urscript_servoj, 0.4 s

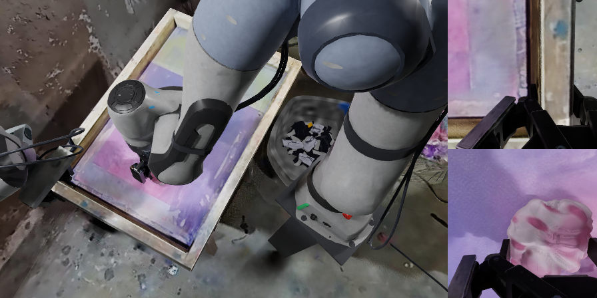R joints 15 10 20 -149 -10 159 31, 352 -43 791, 0 0 -100, -23 97 0, 88. L joints -1 18 -11 -133 -4 141 -28, 457 186 793, -20 -7 -98, -33 95 0, 40. Camera 12 37 1624, 28 -26 -92, -68 -73 0
servoj([0.2640, 0.1768, 0.3439, -2.6005, -0.1830, 2.7764, 0.5412]) # right
rq_move(0) # right
servoj([-0.0130, 0.3076, -0.1995, -2.3245, -0.0674, 2.4585, -0.4827]) # left
rq_move(139) # left

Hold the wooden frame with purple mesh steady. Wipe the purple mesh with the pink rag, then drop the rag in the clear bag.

servoj([0.2699, 0.1884, 0.3368, -2.6011, -0.1951, 2.7878, 0.5520]) # right
servoj([-0.0121, 0.3076, -0.1983, -2.3193, -0.0666, 2.4446, -0.4824]) # left
rq_move(255) # left
